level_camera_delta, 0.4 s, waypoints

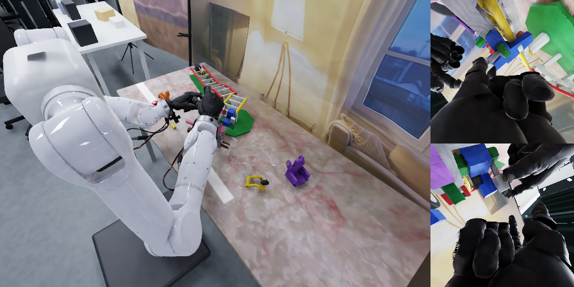R -59 500 708, -64 8 76, -73 24 -64, 38, tips -20 -127 181, -17 -176 185, -18 -134 104, -4 -136 98, 14 -135 95. L -58 560 728, 83 -25 -49, 50 -3 86, 8, tips 19 145 189, 15 164 178, 1 131 108, 14 131 99, 30 132 94. Camera 773, 0 75 66, 100 0 0

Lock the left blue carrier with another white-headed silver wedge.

R500500500500500500503t500500500i500500500l500500500 L501512500501500499492t500500500i500500500
